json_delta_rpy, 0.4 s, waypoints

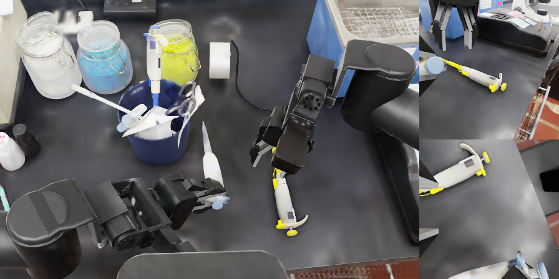R 409 -135 103, -16 22 -96, 35 92 15, 49. L 334 -24 134, 42 -72 -55, -38 41 -83, 18. Camera 6 -1 864, 52 -2 -86, -1 -100 2

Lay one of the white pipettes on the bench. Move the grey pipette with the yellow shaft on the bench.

{"right": {"position": {"x": 28.2, "y": 22.6, "z": 30.9}, "rotation": {"roll": 5.6, "pitch": 8.2, "yaw": -14.9}, "grip": 0.47}, "left": {"position": {"x": -15.0, "y": 2.7, "z": -50.2}, "rotation": {"roll": 10.8, "pitch": -12.6, "yaw": -5.9}, "grip": 0.00}}
